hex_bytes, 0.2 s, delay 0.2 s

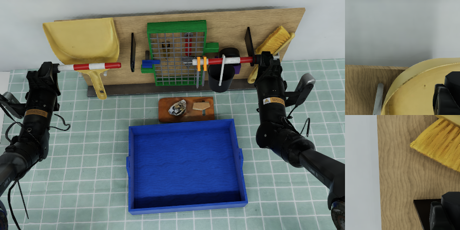R 211 619 460, 4 9 99, 0 100 -9, 24. L -342 617 443, -3 9 100, 0 -100 9, 24. Camera 858, -4 89 45, 100 4 0

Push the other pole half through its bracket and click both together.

800800800800800800FFF7BC805802800800800FEC
